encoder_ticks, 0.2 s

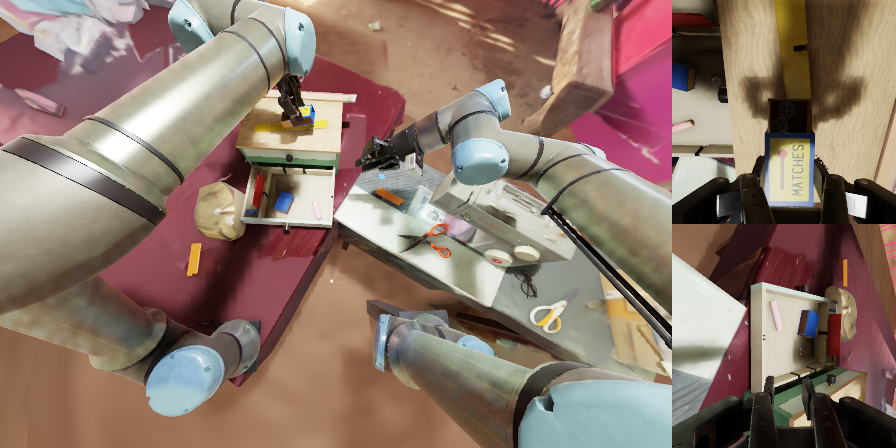R joints 76 -85 114 -110 -47 -12, 511 -100 198, 6 70 -71, 5 71 71, 30. L joints 68 -60 69 -104 -105 72, 688 85 227, -2 -27 -96, 100 -7 0, 48. Camera 180 -2 680, 30 -3 -95, -3 -100 2
2912,1079,3343,791,1519,1911,30,2816,1365,2833,866,848,2865,48

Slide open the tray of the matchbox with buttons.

2820,1076,3339,884,1498,1789,30,2759,1498,2611,986,973,2816,48
